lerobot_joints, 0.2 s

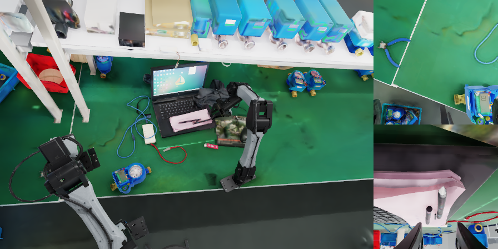R joints -20 125 94 -72 -38 69, 377 -337 72, 4 64 -77, -100 7 1, 31. L joints 13 76 99 -83 5 11, 275 358 325, 49 2 -87, 2 -100 -1, 98. Camera -47 223 1095, 36 -34 -87, -43 -89 17
{"right_j1.pos": -20.1, "right_j2.pos": 124.8, "right_j3.pos": 93.6, "right_j4.pos": -72.2, "right_j5.pos": -37.9, "right_j6.pos": 69.4, "right_grip.pos": 31, "left_j1.pos": 13.4, "left_j2.pos": 76.4, "left_j3.pos": 98.9, "left_j4.pos": -83.4, "left_j5.pos": 5.4, "left_j6.pos": 11.1, "left_grip.pos": 100}

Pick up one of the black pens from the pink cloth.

{"right_j1.pos": -19.8, "right_j2.pos": 125.1, "right_j3.pos": 90.6, "right_j4.pos": -68.9, "right_j5.pos": -37.9, "right_j6.pos": 69.8, "right_grip.pos": 30, "left_j1.pos": 13.4, "left_j2.pos": 76.4, "left_j3.pos": 98.9, "left_j4.pos": -83.4, "left_j5.pos": 5.4, "left_j6.pos": 11.1, "left_grip.pos": 100}
